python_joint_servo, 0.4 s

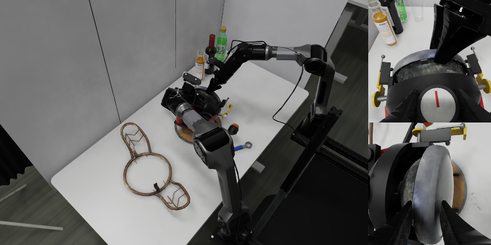R joints 24 106 -88 14 51 5, 407 -72 199, 35 40 -85, 27 -91 -32, 31. L joints -20 113 -95 -54 61 89, 405 13 222, 7 -77 -64, -100 -9 -1, 42. Camera -79 637 1054, 41 -46 -79, -74 -67 0
right.servo_j([0.418, 1.844, -1.541, 0.244, 0.885, 0.084])
right.gripper.move(0.031)
left.servo_j([-0.343, 1.978, -1.663, -0.937, 1.070, 1.557])
left.gripper.move(0.042)

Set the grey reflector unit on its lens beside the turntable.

right.servo_j([0.417, 1.840, -1.540, 0.223, 0.888, 0.091])
right.gripper.move(0.000)
left.servo_j([-0.342, 1.986, -1.665, -0.958, 1.066, 1.544])
left.gripper.move(0.025)
